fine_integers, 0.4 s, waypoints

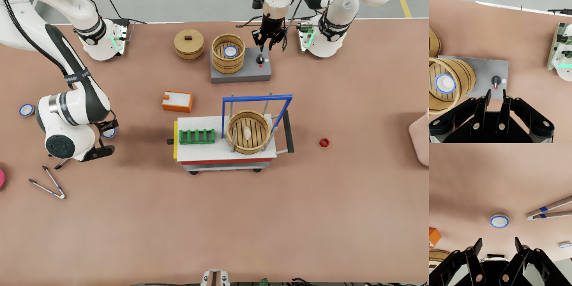R 427 -444 73, -55 -16 -82, 27 -96 0, 84. L 107 226 140, 1 1 -100, -13 99 0, 34. Camera 829 27 933, -35 -2 -94, 0 100 -2
42711,-44393,7265,28872,3999,-9165,8353,10681,22648,13969,-1996,31275,83,3397

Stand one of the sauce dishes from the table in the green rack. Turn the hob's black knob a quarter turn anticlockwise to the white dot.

42710,-44392,7258,28881,4044,-9168,8417,9346,21931,13219,-950,31412,-51,3446
